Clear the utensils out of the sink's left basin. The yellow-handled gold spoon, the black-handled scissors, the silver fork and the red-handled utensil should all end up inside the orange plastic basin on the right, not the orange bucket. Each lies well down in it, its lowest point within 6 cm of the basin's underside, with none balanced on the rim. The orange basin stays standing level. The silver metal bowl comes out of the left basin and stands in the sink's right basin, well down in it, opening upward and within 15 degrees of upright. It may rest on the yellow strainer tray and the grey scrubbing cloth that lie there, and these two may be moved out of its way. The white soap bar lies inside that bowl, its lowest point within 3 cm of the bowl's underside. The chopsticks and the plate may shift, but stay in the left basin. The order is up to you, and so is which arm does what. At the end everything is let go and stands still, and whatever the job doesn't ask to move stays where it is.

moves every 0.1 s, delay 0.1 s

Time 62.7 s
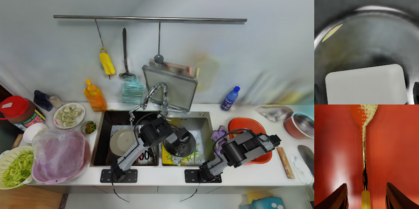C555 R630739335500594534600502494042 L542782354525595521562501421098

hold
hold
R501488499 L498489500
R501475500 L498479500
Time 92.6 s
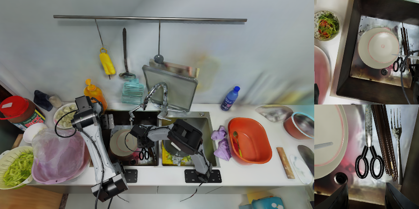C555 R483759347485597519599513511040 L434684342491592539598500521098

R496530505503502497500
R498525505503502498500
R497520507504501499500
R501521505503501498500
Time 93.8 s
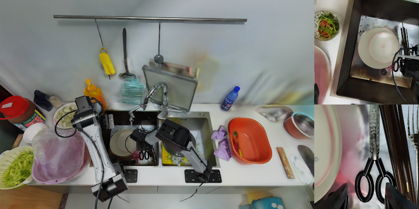C555 R480776349483596520598515511040 L434684342491592539598500521098

R507509502501501496500
R505507502502500497500
R505506502502500497500
R505506502502500497500
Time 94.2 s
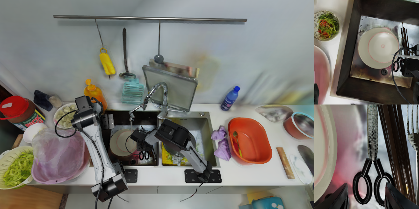C555 R481777348483597520598515511040 L434684342491592539598500521098

R505506502501501497500
R505506502501501497500
R505506502501501497500
R505506502502501497500
R505506502501501497500
R505505502502501497500
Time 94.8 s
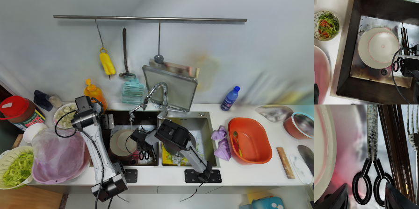C555 R481778348483597520598515511040 L434684342491592539598500521098

R504503502502501498500
R504503502502501498500
R504503502502501498500
R504503502502501498500
R503503503502501498500
R503503503502501498500
R503502502
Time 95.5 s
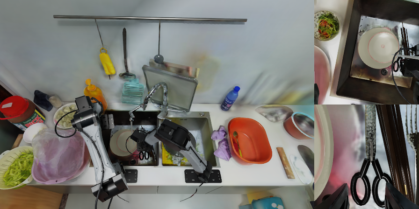C555 R482778348484597520598514511040 L434684342491592539598500521098

R502502502
R502501502
R502501502
R502501502
R502501502
R502501501
R501501501
hold
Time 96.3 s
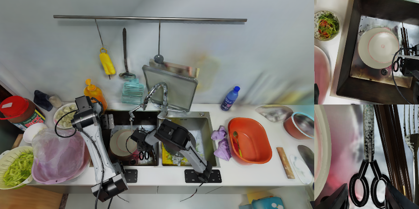C555 R482778349485597521599513511040 L434684342491592539598500521098

hold
hold
R500506502
R499511504
R497517507500499500500
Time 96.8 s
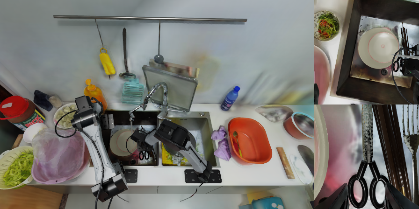C555 R483780349486597521599512511040 L434684342491592539598500521098

R495519511
R492511511
R489507512501498502500
R486505512501497503500
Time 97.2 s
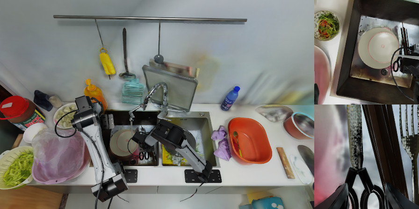C555 R484787350488597520599510510040 L434684342491592539598500521098

R486505511501497503500
R489506509501498502500
R488505507501498503500
R490506507
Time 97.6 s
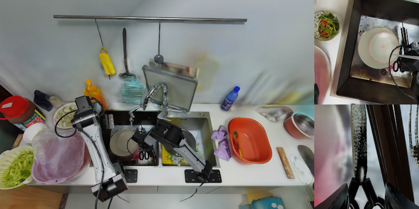C555 R483790352487597521599511512040 L434684342491592539598500521098

R491505506
R491505507
R491505507
R492503506
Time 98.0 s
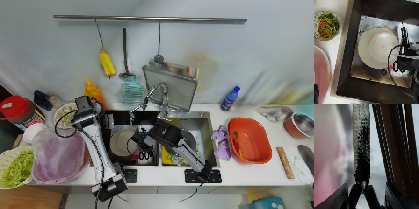C555 R482792352486597521599511513040 L434684342491592539598500521098

R494501505
R495500505
R495500505
R495500505
R495500505
R495500505
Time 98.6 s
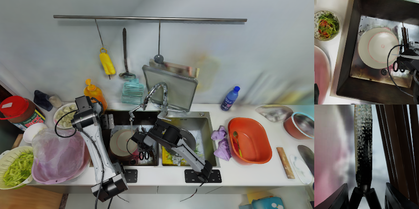C555 R481793353486597521599511513040 L434684342491592539598500521098

R495500504
R497500501
R497500500
R497500500
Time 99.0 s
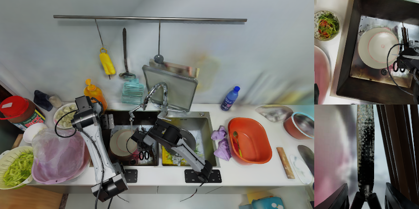C555 R481793354486597522598512513040 L434684342491592539598500521098

R497500500
R497500500
R497500500
R497501500499500500460
R497501500499500501460
R498501498499500501479
R500501497499500500479
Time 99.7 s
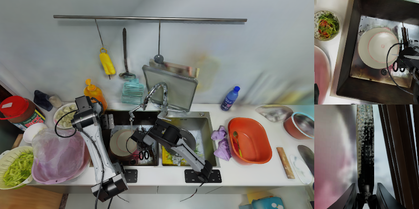C555 R480793354485597522598512513022 L434684342491592539598500521098

R500501497499500500479
R500501498
R500501498
R499501497
R499501497
R500501497
R500501497
R500501497
R500501497
R500501497
R499501498
R500501498
R500501498
R500501498
R500501498
R499491498
R498480499
R496462499
R493444500
R487447505503500506490
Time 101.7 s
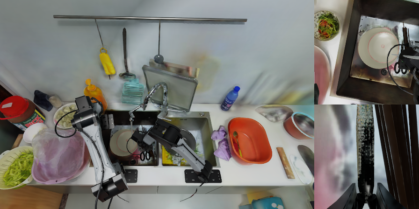C555 R483790352491598517599507512022 L434684342491592539598500521098

R485458507505500507490
R493476502503500504490
R497485499
R498485500
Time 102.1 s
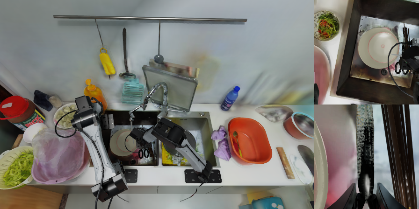C555 R480783354487597520599511512022 L434684342491592539598500521098

R498485500
R498485500
R498485500
R498485500
R496485502502500503490
R496488503502500503490
R498493502
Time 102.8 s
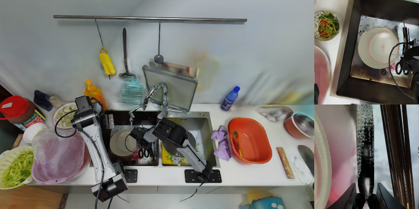C555 R480781354486597521599512513022 L434684342491592539598500521098

R499498500
R498498500
R498497501
R498497501
R498497501
R498497501
R498497501
R498497501
R498498501
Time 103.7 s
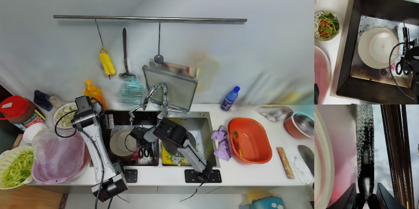C555 R480780354486597521598512513022 L434684342491592539598500521098

R499499501
hold
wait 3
R500479497
R501458493
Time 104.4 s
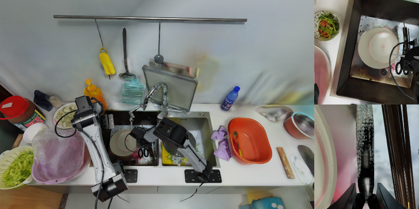C555 R480779354486597521598512513022 L434684342491592539598500521098

R503438490501500502490
R502431488502500504490
R510434485
R517439484
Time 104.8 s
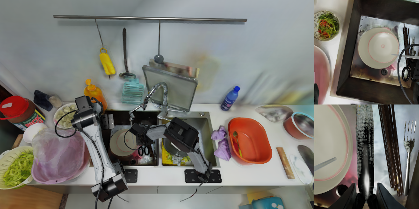C555 R482758351483596522598514513022 L434684342491592539598500521098

R524442485499501499490
R528443486499502499490
R535447487499502498490
R540451489499502497490
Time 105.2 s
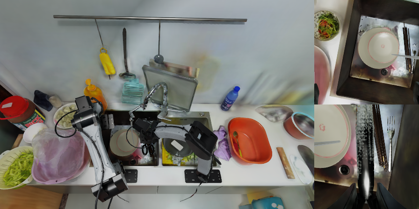C555 R491736346484596521598513512022 L434684342491592539598500521098

R547457491500502496490
R552460494500502496490
R548470497500501496490
R542478499500500496490
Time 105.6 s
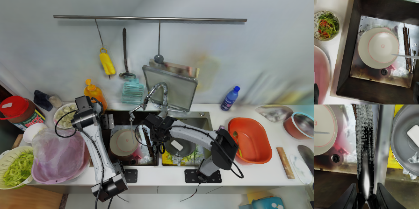C555 R506719342487597521599512508022 L434684342491592539598500521098

R538485499499499495490
R529492499499499495490
R529492500499499496490
R534491499498499496490
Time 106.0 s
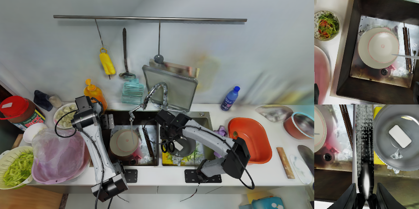C555 R519711341489597522599510506022 L434684342491592539598500521098

R540489498498499496490
R528492499498498497490
R528494498498497497490
R532495498496498497490
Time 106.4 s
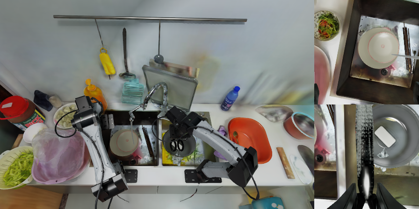C555 R530706341491597524600508504022 L434684342491592539598500521098

R538492497497498497490
R527494498497497498490
R527494498497496498490
R531494498496496498490
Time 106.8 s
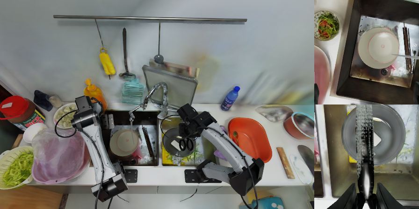C555 R542703341494597524600506501022 L434684342491592539598500521098

R536491498497497499490
R525492500498495499490
R524491501499494500490
R528490501499495500490
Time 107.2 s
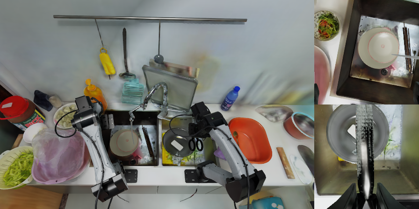C555 R555701340497598522600504497022 L434684342491592539598500521098

R532487501499495500490
R532485502500494501490
R534486503500493501490
R529488503501492501490
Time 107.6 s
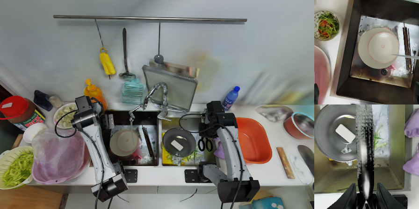C555 R567699339498598521600503493022 L434684342491592539598500521098

R529489504501491501490
R532490504500491502490
R532490504500491502490
R533492505500490502490
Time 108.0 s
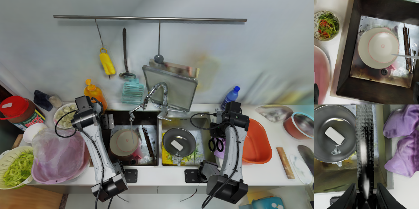C555 R582696338500597522600502492022 L434684342491592539598500521098

R535493505500491503490
R538492505501491503490
R526494506501491503490
R527496506502491503490
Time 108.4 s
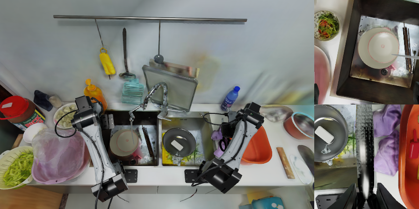C555 R594695337498598520600504493023 L434684342491592539598500521098

R532496506503493503490
R540498505502494503490
R530499506502494503490
R531502506503494502490
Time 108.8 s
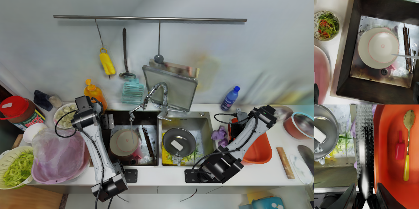C555 R605695336496598520600505494023 L434684342491592539598500521098

R536504506504496501490
R543507506504497501490
R533507506503496502490
R530512506503496501490
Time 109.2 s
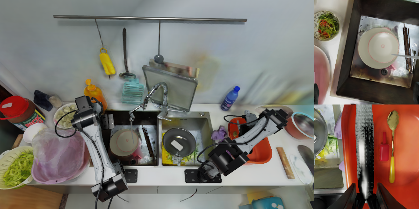C555 R616698336496598522600505494023 L434684342491592539598500521098

R531518506503497500490
R535525504503499500490
R523523502501499503490
R514532501500499505490
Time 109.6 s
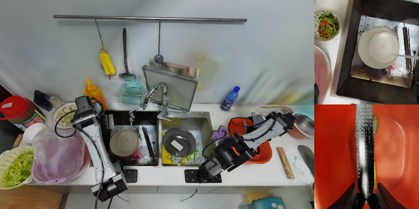C555 R626702336502597525600499494023 L434684342491592539598500521098

R513539501500499504490
R513544500500499505490
R508548499499499506490
R506549500498499506490
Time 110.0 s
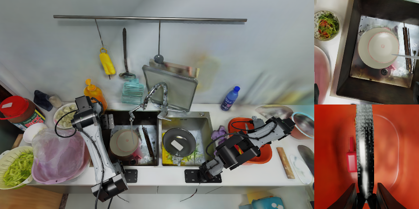C555 R632713336504597525600497494023 L434684342491592539598500521098

R502541500498499506490
R500539499498499506490
R500536498498499505490
R499536498498500505490
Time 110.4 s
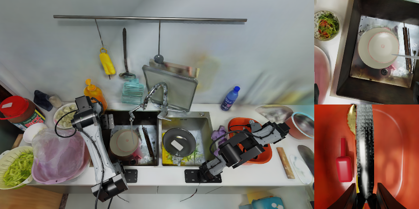C555 R634722337504597525600498494023 L434684342491592539598500521098

R497529497498500505490
R497526497498500505490
R498524497498500505490
R497524498498500505490
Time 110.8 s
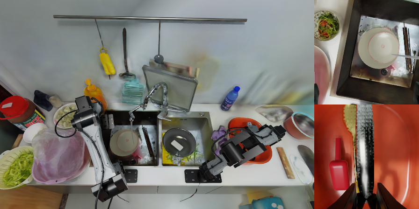C555 R634729337504597525600497494023 L434684342491592539598500521098

R496522497498500505490
R497521497498499505490
R497520498498499505490
R497521498498500505490
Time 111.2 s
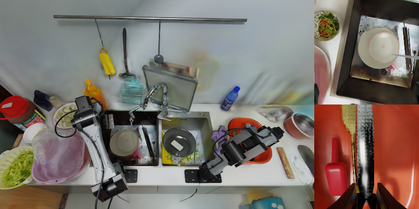C555 R634732337504597525600498494023 L434684342491592539598500521098

R496520497498500505490
R496517497498500505490
R496514497498499505490
R497512498499499505490
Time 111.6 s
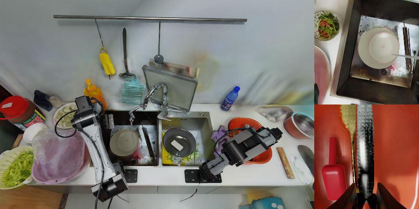C555 R634735337504597525600498494023 L434684342491592539598500521098

R497512498499500505490
R497512498499500505490
R497512498499499505490
R497512498499500505490
R497512498499500505490
R497512499499499505490
R497512499499499505490
R497512499499499505490
R497511499499500504490
R497511499499500504490
R498508499499500504490
R498507499499500503490
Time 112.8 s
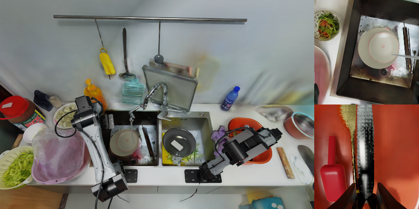C555 R633736336502597524600499494023 L434684342491592539598500521098

R498507499499500503490
R498506499
R498506499
R498506499
R499505499
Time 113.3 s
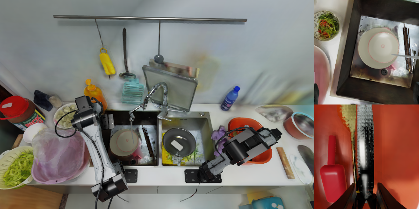C555 R633737336501597524600500494023 L434684342491592539598500521098

R499503500
hold
hold
hold
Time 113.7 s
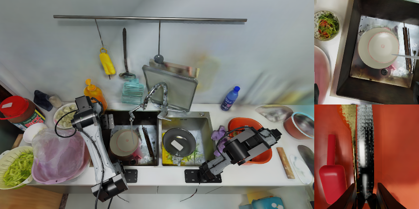C555 R633738336500597523600501494023 L434684342491592539598500521098

R500500500500500501514
R500500500500500501509
R500500500501500500506
R501499501
hold
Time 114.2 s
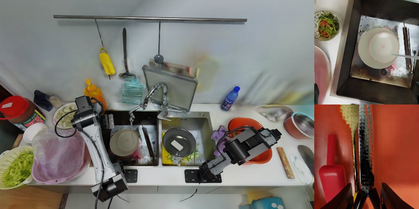C555 R633738336500597523600502494031 L434684342491592539598500521098

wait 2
R500486501
R500472501
R500449504
R503430509503500493500
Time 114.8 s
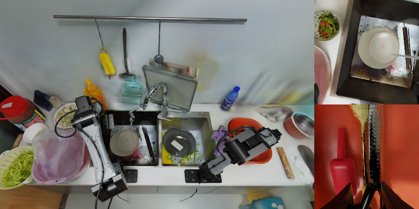C555 R630735335495598520600507493031 L434684342491592539598500521098

R494423513504500490500
R484425515504501489500
R468436517503501490500
R461443517503502490500
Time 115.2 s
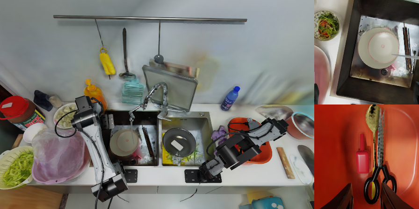C555 R625714337499597522600502495031 L434684342491592539598500521098

R460458515502503492500
R463469513502504494500
R465477510501505495500
R476483506501505496500
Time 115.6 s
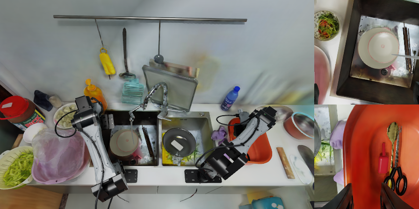C555 R610702342504597524600497498031 L434684342491592539598500521098

R474488505501505496500
R469492505501503497500
R460495505
R471498501500504499500
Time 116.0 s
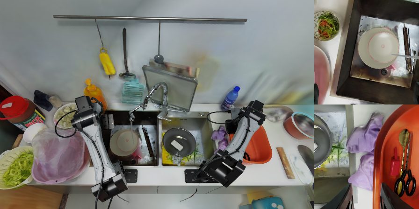C555 R599698345506596526600494499031 L434684342491592539598500521098

R471501501499504499500
R467504501499503500500
R460504502500502500500
R472503500501504499500
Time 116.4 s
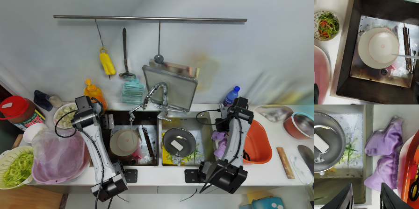C555 R585699347504596526600495503031 L434684342491592539598500521098

R473504500501504499500
R470506502501504499500
R463507504502502499500
R476504502502504499500
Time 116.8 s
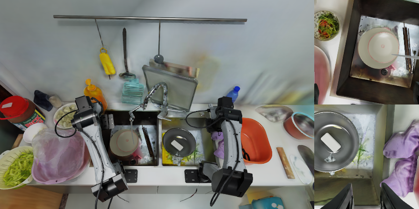C555 R573701348502597526600496507031 L434684342491592539598500521098

R477505502502505499500
R473506503503504499500
R464509503503502499500
R476507502503504499500
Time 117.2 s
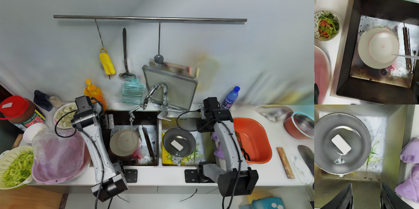C555 R564702349501596527599496509031 L434684342491592539598500521098

R476508502503505499500
R472510503503504499500
R465513503503503499500
R476511502502504498500
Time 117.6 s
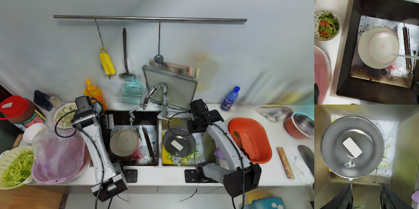C555 R550706350499595530599497512031 L434684342491592539598500521098

R477511502503505498500
R472511504504504498500
R466514503504503498500
R477512502504504498500
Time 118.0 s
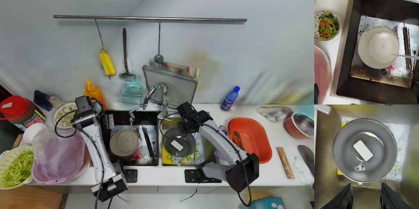C555 R541709350499595531599497514031 L434684342491592539598500521098

R477512502504504498500
R473512503505504498500
R466516503506503498500
R477512503505504498500
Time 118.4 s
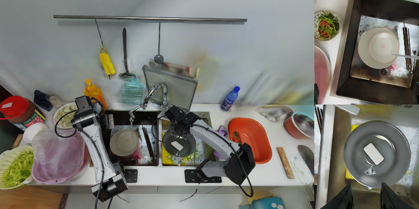C555 R530713351498594534599496515031 L434684342491592539598500521098

R478512503505504498500
R473514504506503498500
R466517503507502498500
R476512503506503498500
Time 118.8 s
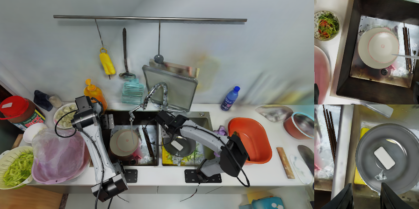C555 R518720351499593536599495516031 L434684342491592539598500521098

R476511504507504498500
R471511507508504499500
R464514507508503499500
R471507508508503500500
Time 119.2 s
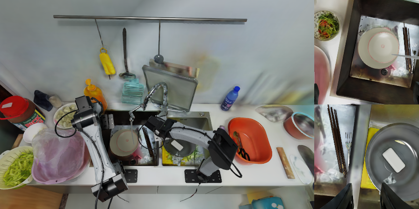C555 R510728350502592538598491515031 L434684342491592539598500521098

R470507509509503501500
R467509511509503501500
R463516511509502500500
R472510509508502500500
